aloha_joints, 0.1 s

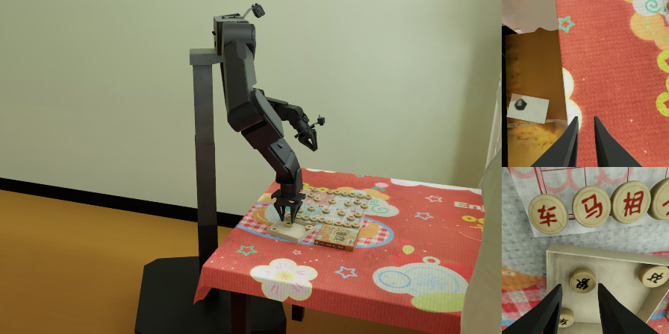R joints 3 64 54 -90 -30 15 39, 266 -407 30, 0 -1 -100, 83 -56 1, 34. L joints 7 -27 -44 99 25 10 -51, 472 104 111, 47 -31 -83, -54 -84 0, 16. Torso joints 0. Base. Camera -43 -1969 797, 11 93 -34, 99 -11 0
[0.130, -0.468, -0.761, 1.722, 0.444, 0.171, -0.895, 0.16, 0.055, 1.124, 0.941, -1.578, -0.520, 0.257, 0.680, 0.34, 0.000, 0.000, 0.000, 0.000]

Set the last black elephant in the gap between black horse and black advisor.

[0.130, -0.468, -0.761, 1.722, 0.444, 0.171, -0.895, 0.16, 0.054, 1.114, 0.941, -1.571, -0.520, 0.257, 0.679, 0.36, 0.000, 0.000, 0.000, 0.000]
